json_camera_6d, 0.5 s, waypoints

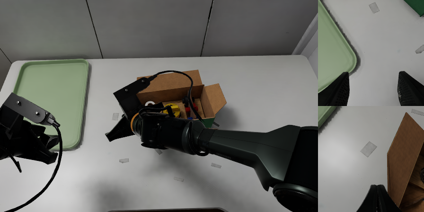R -86 33 650, -38 -5 92, 82 -49 31, 0. L -255 68 531, 28 1 96, 87 41 -26, 42. Camera 698, 0 -53 -85
{"right": {"position": [-0.086, 0.033, 0.650], "rotation": [-0.436, -0.871, -0.226, 0.816, -0.489, 0.307], "gripper": 0.000}, "left": {"position": [-0.255, 0.068, 0.531], "rotation": [0.399, -0.910, -0.110, 0.873, 0.414, -0.258], "gripper": 0.042}}

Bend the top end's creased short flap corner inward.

{"right": {"position": [-0.066, 0.014, 0.663], "rotation": [-0.437, -0.872, -0.222, 0.817, -0.488, 0.309], "gripper": 0.000}, "left": {"position": [-0.255, 0.068, 0.531], "rotation": [0.404, -0.908, -0.108, 0.871, 0.418, -0.258], "gripper": 0.041}}
